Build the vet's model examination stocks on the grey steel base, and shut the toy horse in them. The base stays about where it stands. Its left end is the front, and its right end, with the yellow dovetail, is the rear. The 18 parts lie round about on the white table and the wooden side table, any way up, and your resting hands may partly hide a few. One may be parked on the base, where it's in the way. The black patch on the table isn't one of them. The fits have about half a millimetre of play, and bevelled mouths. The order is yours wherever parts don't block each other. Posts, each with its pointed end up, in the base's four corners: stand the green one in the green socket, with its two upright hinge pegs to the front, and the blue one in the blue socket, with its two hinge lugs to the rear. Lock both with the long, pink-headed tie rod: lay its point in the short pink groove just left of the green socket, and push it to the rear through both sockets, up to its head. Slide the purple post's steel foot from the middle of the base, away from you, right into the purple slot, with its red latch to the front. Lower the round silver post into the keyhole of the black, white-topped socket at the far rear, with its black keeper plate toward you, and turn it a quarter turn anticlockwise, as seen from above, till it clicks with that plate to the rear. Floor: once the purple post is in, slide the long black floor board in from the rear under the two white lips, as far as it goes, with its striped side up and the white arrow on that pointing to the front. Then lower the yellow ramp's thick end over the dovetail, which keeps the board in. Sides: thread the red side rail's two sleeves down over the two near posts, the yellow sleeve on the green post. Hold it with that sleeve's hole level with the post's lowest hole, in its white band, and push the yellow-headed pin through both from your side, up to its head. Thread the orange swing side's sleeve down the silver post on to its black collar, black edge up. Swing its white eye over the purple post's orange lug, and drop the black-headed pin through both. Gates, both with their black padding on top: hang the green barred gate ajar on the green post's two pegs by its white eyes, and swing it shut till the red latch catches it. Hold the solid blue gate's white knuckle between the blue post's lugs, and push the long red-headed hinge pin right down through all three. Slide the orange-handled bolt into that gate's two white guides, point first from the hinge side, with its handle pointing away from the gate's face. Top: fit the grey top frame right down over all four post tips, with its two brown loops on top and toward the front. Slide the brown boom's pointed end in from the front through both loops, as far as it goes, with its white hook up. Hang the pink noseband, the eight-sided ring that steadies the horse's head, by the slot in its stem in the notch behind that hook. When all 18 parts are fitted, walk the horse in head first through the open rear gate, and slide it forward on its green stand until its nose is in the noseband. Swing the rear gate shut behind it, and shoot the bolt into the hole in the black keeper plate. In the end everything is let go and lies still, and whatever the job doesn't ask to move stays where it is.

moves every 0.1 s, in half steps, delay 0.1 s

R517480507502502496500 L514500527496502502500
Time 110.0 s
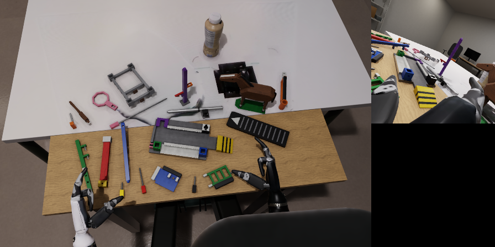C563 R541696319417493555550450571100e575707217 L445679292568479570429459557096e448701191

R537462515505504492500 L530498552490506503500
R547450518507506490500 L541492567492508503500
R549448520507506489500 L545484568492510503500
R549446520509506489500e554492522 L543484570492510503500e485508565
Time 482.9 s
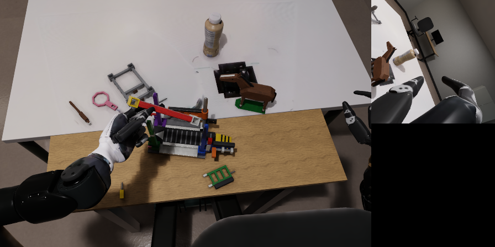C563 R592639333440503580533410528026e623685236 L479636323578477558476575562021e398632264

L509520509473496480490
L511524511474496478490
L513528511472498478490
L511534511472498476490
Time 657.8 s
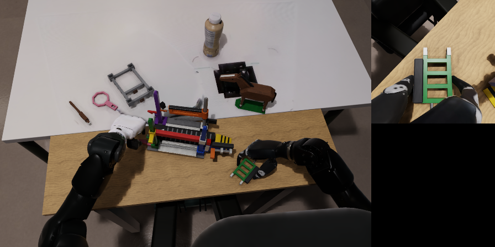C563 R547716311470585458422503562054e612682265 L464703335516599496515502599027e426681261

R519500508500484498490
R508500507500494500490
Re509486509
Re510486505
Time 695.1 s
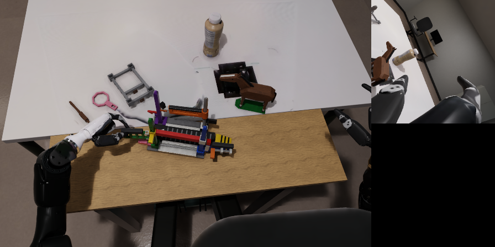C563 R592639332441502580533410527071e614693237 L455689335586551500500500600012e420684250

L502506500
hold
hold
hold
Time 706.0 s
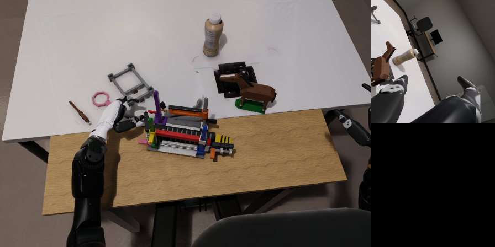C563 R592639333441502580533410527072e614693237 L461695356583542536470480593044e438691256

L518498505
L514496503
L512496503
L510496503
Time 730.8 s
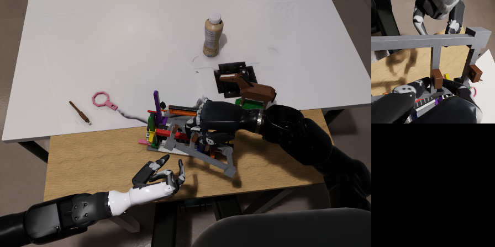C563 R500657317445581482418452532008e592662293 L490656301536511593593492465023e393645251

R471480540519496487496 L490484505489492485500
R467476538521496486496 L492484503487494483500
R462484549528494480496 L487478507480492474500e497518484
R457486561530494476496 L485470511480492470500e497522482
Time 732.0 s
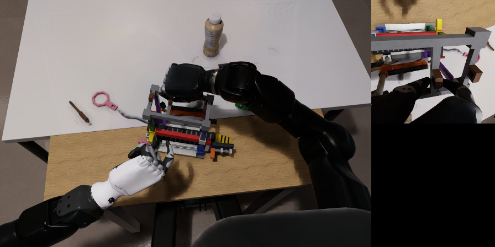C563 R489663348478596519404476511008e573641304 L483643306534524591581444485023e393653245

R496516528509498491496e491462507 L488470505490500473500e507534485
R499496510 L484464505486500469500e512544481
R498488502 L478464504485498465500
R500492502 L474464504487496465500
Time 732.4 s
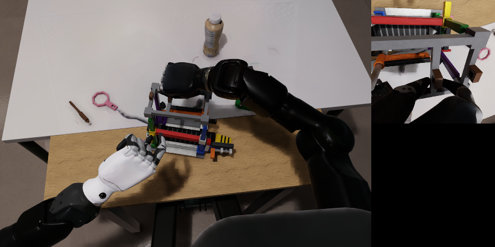C563 R489665350482596521403479509008e572637305 L480636307538525589569428491023e394657243

R498494502e506478502 L470464502489496465500
R498494500e508474503 L470464500489498465500e516548475
R504494504 L464466499489496465500e520558471
R500494502 L462470497487496463500
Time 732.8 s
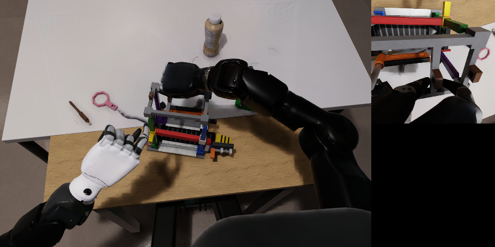C563 R489664350481596521403479509008e572635306 L474628308542522588549413499023e395662239

L458476497487496465500
L454474496489494465500e520546471
Re506474502 L450478494489494465500e528556470
Re506472502 L450482492489494463500
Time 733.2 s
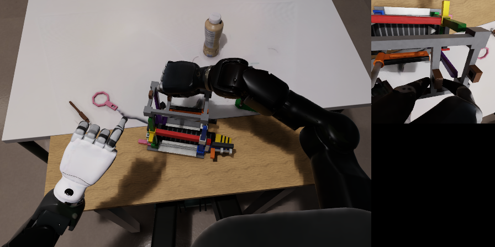C563 R488665349480596520403478509008e572634306 L464623308544520587526404509023e398669234

R506498504 L448490496487494465500
R500496502 L446494498487494465500e530546472
L444502504487494465500e540556475
L441508505487496463500
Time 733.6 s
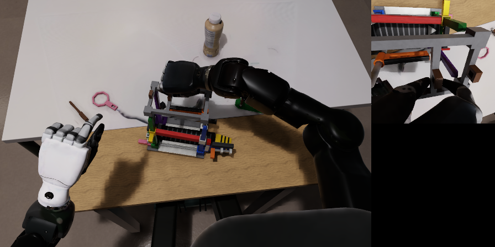C563 R489664350481596522403479509008e573631306 L454621307546517587502402518023e403677229

Re504480500 L437516513485496465500
Re504478500 L434522517485496465500e540544481
R504498504 L432528519487498465500e549550484
L432532519489500463500
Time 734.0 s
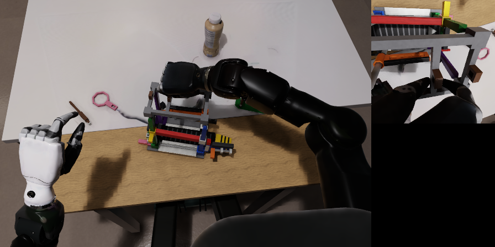C563 R489664350481596521403479509008e573629306 L441626311550514585475408529023e409684225

L453524514492498477500
L457524513496498480500
L457526513498500476500e533526495
Re502482500 L453532516494500475500e534528497
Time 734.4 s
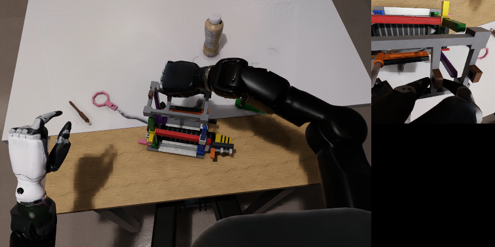C563 R488664350480596521403478509008e573628306 L432631314551509585461414533023e414689223

Re502480500 L463526511498500480500
R504498502 L469522506499500484500
L476520504499500486500
L480516504501500490500
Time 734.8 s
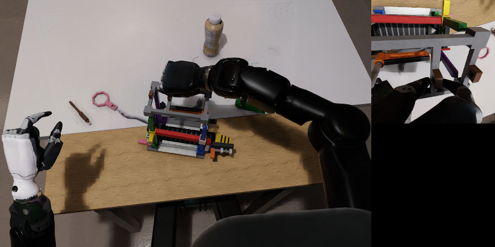C563 R489664350481596521403479509008e573626306 L427635315552506585453419534023e417691223

L486510503501500492500
L486510501501500492500
L486508501501500492500
Re500482500 L486510501501500492500
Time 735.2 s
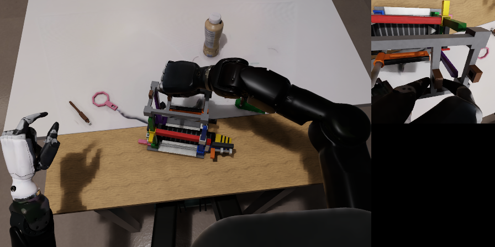C563 R489664350481596521403478509008e574625306 L424637316553503585449421535023e418692222

Re500482500 L488508501501500492500
L492506499
hold
hold
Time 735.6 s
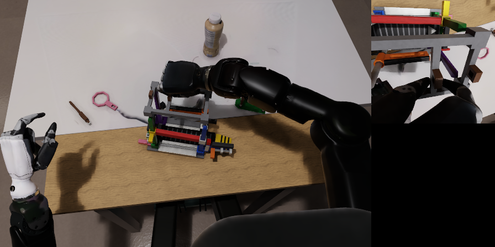C563 R489664350481596521403479509008e574624306 L423638316553502585447423535023e419693222

hold
hold
hold
hold
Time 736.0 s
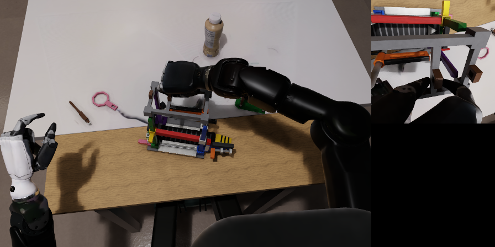C563 R489664350481596521403479509008e574624306 L423638316553502585447423535023e419693222

hold
R498496498
R496490494498500502496
R496492494
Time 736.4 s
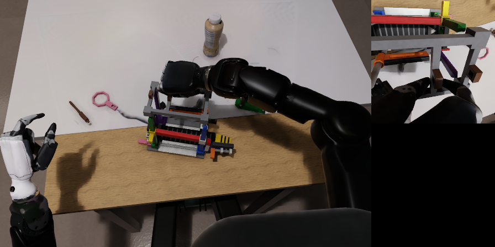C563 R488664349480596521403478509008e574624306 L423638316553501585447423535023e419693222

R498500498
R500506500
R502512500
R502516500
R500514500e498496500
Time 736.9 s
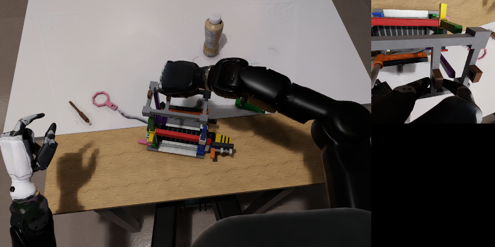C563 R488664349480596520403477509008e574623306 L423638316553501585447423534023e419693222

R500508500e498492500
hold
hold
hold
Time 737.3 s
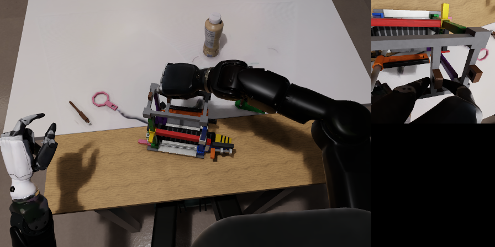C563 R488665349480596520403478509008e574623306 L423638316553501585447423534023e419693222

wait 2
R500502500
R500502500500498500496
R500504500
R500508500
R500510500
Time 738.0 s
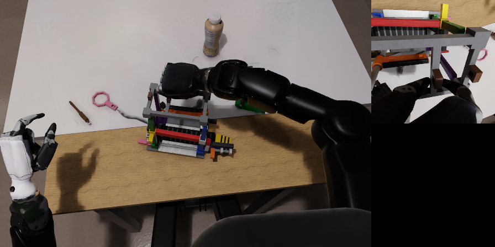C563 R488665349480596520403477509008e574623306 L423638316553501585447423534023e419693222

R502510500
R502512500
R502512500e498494500
R500512500e496492500
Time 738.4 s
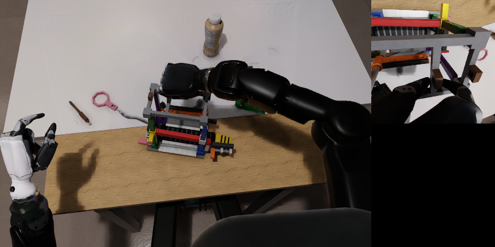C563 R488667349480596520403478508008e574623306 L423638316553501585447423534023e419693222

R500508500
R502502500
R504502498500502500496
R508502499
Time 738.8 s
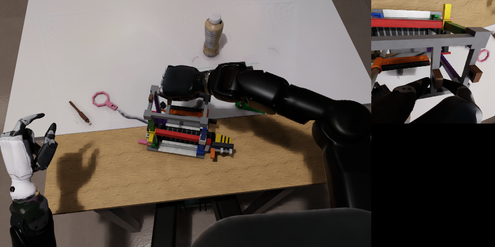C563 R488667349480596520403478509008e574623306 L423638316553501585447423534023e419693222

R510502497500504498496
R508506499510504497496
R506510496518502495496
R502510496512498497496
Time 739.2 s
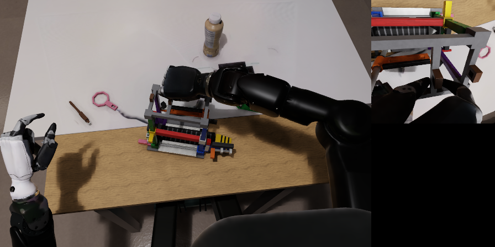C563 R489667349481594528403478509008e575622306 L423638316553501585447423534023e419693222

R498510498
R498512502
R496512502
R498514500
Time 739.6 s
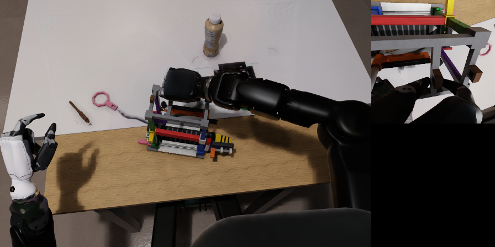C563 R489668349481594529403478509008e576623306 L423638316553501585447423534023e419693222

R498514498
R500514498
R500514498e496498500
R498512498e494496500
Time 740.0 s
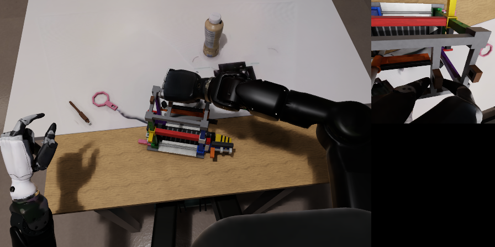C563 R489670349481594529403478509008e576623306 L423638316553501585447423534023e419693222

R500510498
R500508498
R500508498
R500508498
R500508498
R500506498
R500506498
R500506500
R500500500
hold
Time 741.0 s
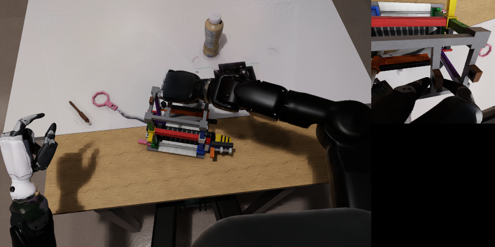C563 R489670349481594530403477509008e575623306 L423638316553501585447423534024e419693222

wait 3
R502500498
R502502498
R502504500
R502506500
R502510500
R502510500
R502510498
R502508498
R502508498
R502508498
R502508500
R502508500
R502508498
R502508498498498498525
R502508498498498498525
R502508498500500500514
R496492502502500502505
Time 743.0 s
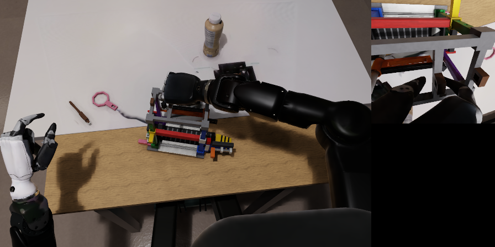C563 R490673349483594528403480509022e575623306 L423638316553501585447423534024e419693222

R496490502
R498490504
R498492502
R500480500
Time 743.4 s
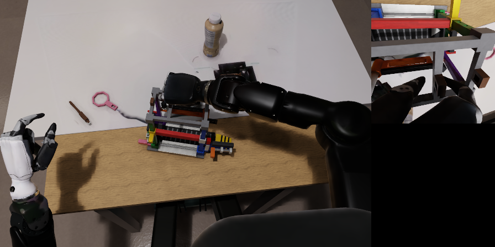C563 R489672349482594528403479509022e575623306 L423638316553501585447423534024e419693222

R502468496
R502458494
R504458496
R504472498
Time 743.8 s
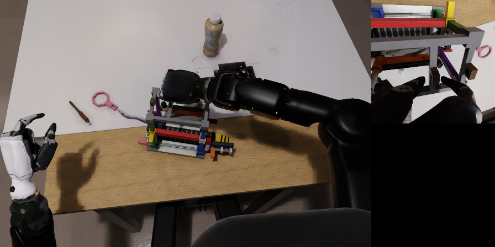C563 R489665348482594529403479508022e576620306 L423638316553501585447423534024e419693222

R502486498
hold
hold
hold
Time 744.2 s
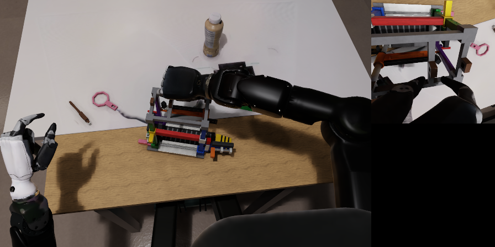C563 R489664348482594529403479508022e578618305 L423638316553501585447423534024e419693223

R520482500493508510500 L504518526495494512512
R538464501490514519500 L506534551490488521512
R540468507495514516500 L507526545493492517507
R527480494490510519500 L507524541492490519500
R508478479486506529500 L504534548492486527500
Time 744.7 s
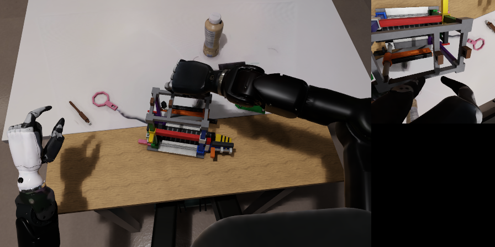C563 R494658347473593525407468517022e584619304 L423644324545514588455418535031e419692226

R498478470485504535500 L506540551490488529500
R500482474485504535500 L507538545490488531500
R502482474485504535500 L503536536491490533500
R504480478485504537500 L501536534491490533500
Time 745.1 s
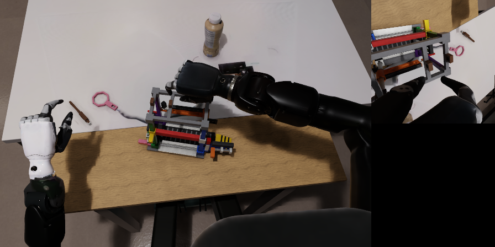C563 R492652340451586517417448522022e591625303 L424653333532529590471412538032e418691230

R509478483487504537500 L498538528491492533500
R515478485487506535500 L498536524491494533500
R525478490487510535500 L496538520491494535500
R531476494489510535500e538560479 L497538518491496535500
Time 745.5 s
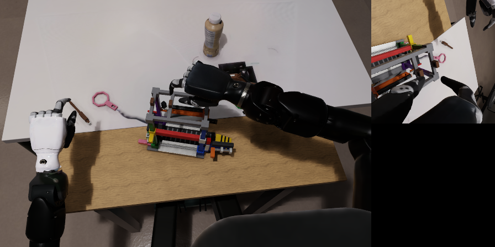C563 R494644337429569513436429530023e598634300 L424662338516542589493410543032e415688232

R542478499491512535500e542560473 L497538516491496535500
R552480504491514535500 L495536516491496537500
R566486507489516533500 L497536512493498538500
R573484510491518533500 L495534512493500536500
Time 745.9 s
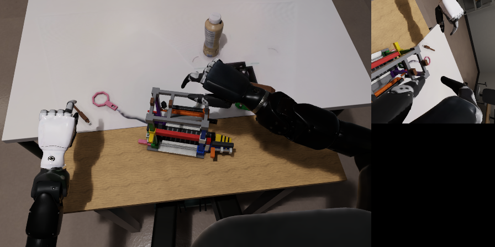C563 R501638337416553516455418537023e605642295 L423669341503549587512413548032e412686233

R579490510494520530500 L495534510491502533500
R582496508496520526500 L495530508494502532500
R566502507496516520500 L496522504496500524500
R566506507497516518500 L498522504494502522500
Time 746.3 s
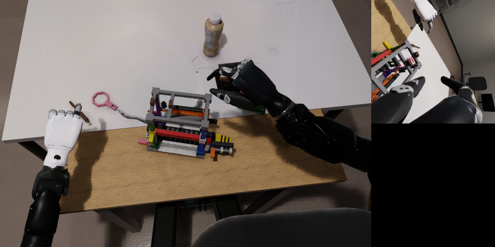C563 R514634338410537525476412542023e614649288 L422675342493552585530420552032e410683233

R574504506499518518500 L496522504494502524500
R578504506499518518500 L494520504494502524500
R580510504497520516500 L494524504496502524500
R580510500499520514500 L494526506496502526500
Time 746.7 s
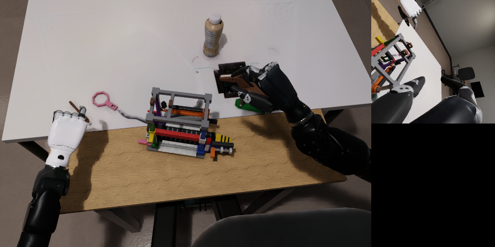C563 R529632339410523537494410543023e622653279 L421680343484553583544429554032e408681234

R580512498499520512500 L494528506494502526500
R581514496499520512500 L491528507494502524500
R581514494499520512500e536522445 L491530509494502524500
R581516494499520510500 L491532511494502526500
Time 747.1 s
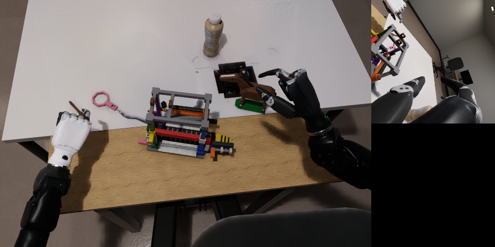C563 R542632338413516547506409542023e628655271 L420686344477553581555438556032e407680235

R581518492501522508500 L491532511494504526500
R581518490502522506500 L491532513494504524500
R579518490500520506500 L489534513494502524500
R579518490500520506500 L491536515492504523500
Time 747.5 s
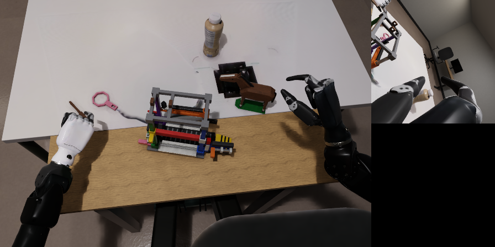C563 R559633337420509560519409538023e635657261 L418694346468552579567453558032e407678239

R579518488502520504500 L493536515492504523500
R579518488502520504500 L493534515494504524500
R579520488500522504500 L495536516494506524495
R577522488500520502500 L495536516494506524495
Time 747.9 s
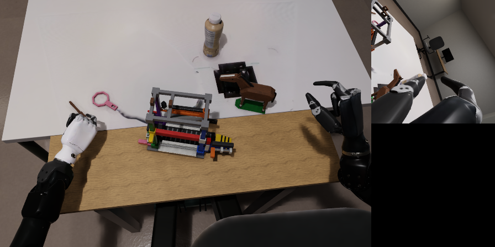C563 R572634335428505569526409533023e639656253 L416701348463551578574467558032e407677242

R571522490500518502500 L497532518494506520500
R551518494498512500500 L499518514497504512500
R542518495498510500500e504514468 L499512510497504510500
R540514497500510502500e502518470 L499512508497504512500
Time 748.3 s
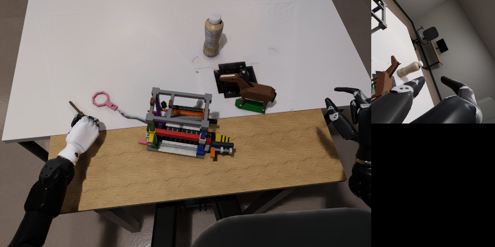C563 R583636333435503576530409530023e642655245 L416707351459549577580478556032e408676246

R538518497498510502500 L499514508497504510500
R530518498498508502500 L501512508497504508500
R526510498500506502500 L502510506499502508500
R522508498500506500500e497518484 L502506506500502506500
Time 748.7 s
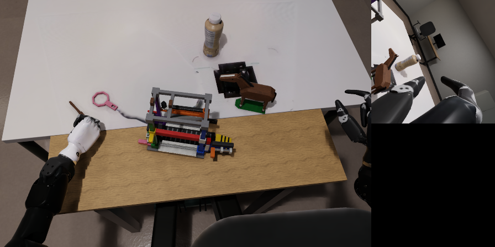C563 R588638333437503578532410529023e642657242 L415709351458549577582483555032e408675247

R520508498e495520482 L502506504
R518512499500504502500 L502504506500502504500
R516514499498504502500 L502506506500502506500
R516510499500506500500 L502504504500502506500
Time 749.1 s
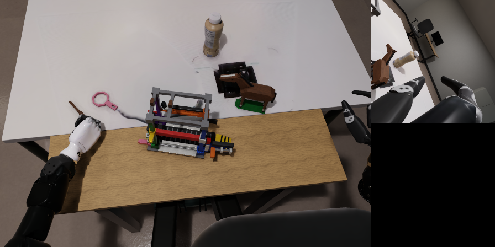C563 R591639333439503580533410528023e642659240 L415711352457548576582486555032e409675248

R510506499 L502500504
R506504500
R504502500 L502496502
hold
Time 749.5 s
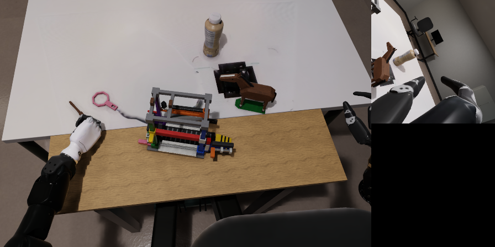C563 R592639333441503581533410527023e642659239 L415712352457548576583488555032e409675249

R504502500
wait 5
L498502506
L495504510
L495504514
L495504514
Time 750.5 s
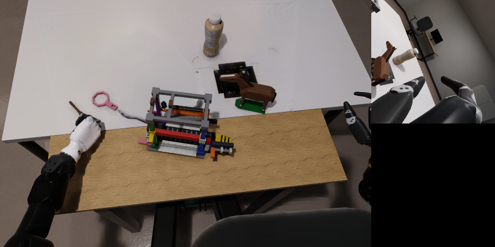C563 R592639333441503581533410527023e642659239 L414712354457548577583488554032e410675251

L495504516
L497502510
L497502510
L495504512
